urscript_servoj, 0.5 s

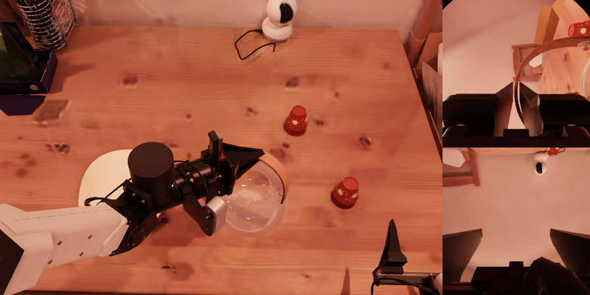R joints 0 2 1 0 0 2, 246 -307 186, 100 0 -3, 1 100 5, 88. L joints -36 105 53 49 28 91, 369 -60 206, 44 -89 -7, -5 5 -100, 7. Camera -12 -10 769, 58 1 -82, 0 -100 -1
servoj([-0.0058, 0.0265, 0.0138, 0.0031, -0.0058, 0.0431]) # right
rq_move(0) # right
servoj([-0.6283, 1.8277, 0.9203, 0.8477, 0.4814, 1.5892]) # left
rq_move(235) # left

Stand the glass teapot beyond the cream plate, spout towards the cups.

servoj([-0.6219, 1.6565, 0.9935, 0.6737, 0.0912, 1.5762]) # left
rq_move(255) # left
